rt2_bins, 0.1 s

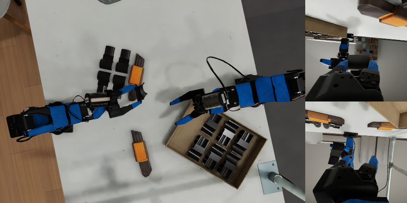R -21 -53 130, -5 94 -34, -100 -7 -7, 49. L 32 51 106, 9 -96 -27, 99 12 -9, 41. Camera 1 4 710, 2 0 -100, -14 -99 -1

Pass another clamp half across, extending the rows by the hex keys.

0 119 115 119 96 119 144 146 138 144 121 159 140 147 215
